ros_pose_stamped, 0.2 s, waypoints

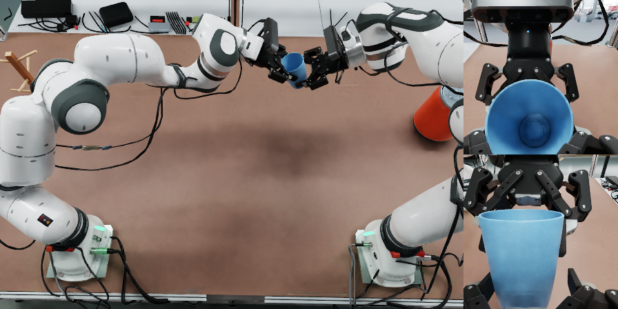R 493 -199 304, -2 86 -51, 100 3 0, 85. L 485 -193 341, -2 -88 -48, -100 1 2, 76. Camera -234 2 1144, 45 1 -89, 2 -100 0
right_pose: {position: {x: 0.4935, y: -0.1993, z: 0.3043}, orientation: {x: -0.607, y: -0.624, z: -0.343, w: 0.353}}
right_gripper: {position: 0.0854}
left_pose: {position: {x: 0.4853, y: -0.1930, z: 0.3415}, orientation: {x: 0.609, y: -0.609, z: 0.350, w: 0.368}}
left_gripper: {position: 0.0763}

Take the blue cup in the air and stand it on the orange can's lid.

right_pose: {position: {x: 0.4934, y: -0.2100, z: 0.3101}, orientation: {x: -0.610, y: -0.621, z: -0.342, w: 0.354}}
right_gripper: {position: 0.0884}
left_pose: {position: {x: 0.4914, y: -0.1912, z: 0.3415}, orientation: {x: 0.615, y: -0.603, z: 0.357, w: 0.362}}
left_gripper: {position: 0.0363}
